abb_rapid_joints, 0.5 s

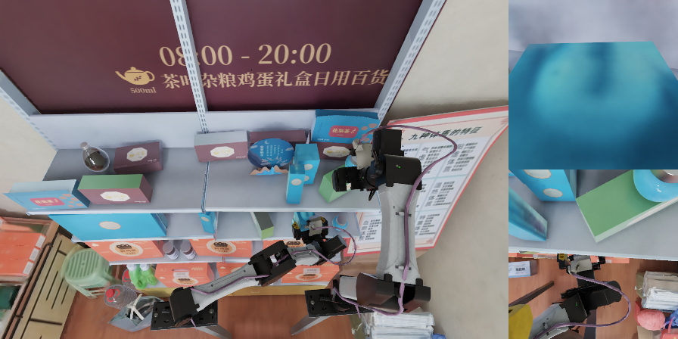R joints -13 77 98 -84 -6 -12, 273 -295 565, 45 0 -89, 1 -100 0, 94. L joints -69 185 139 -9 -73 -54, 344 -227 120, 95 17 -25, 18 -98 1, 94. Camera -124 15 1244, 56 -2 -83, -7 -100 -2
T_ROB_R: MoveAbsJ [-12.6,77.2,97.5,-83.8,-5.8,-11.9], vmax, fine, tool0;
T_ROB_R: g_MoveTo 94.4;
T_ROB_L: MoveAbsJ [-69.5,185.3,139.2,-9.1,-72.7,-54.3], vmax, fine, tool0;
T_ROB_L: g_MoveTo 94.4;

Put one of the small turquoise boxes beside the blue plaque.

T_ROB_L: MoveAbsJ [-69.4,185.0,138.3,-8.7,-72.5,-54.2], vmax, fine, tool0;
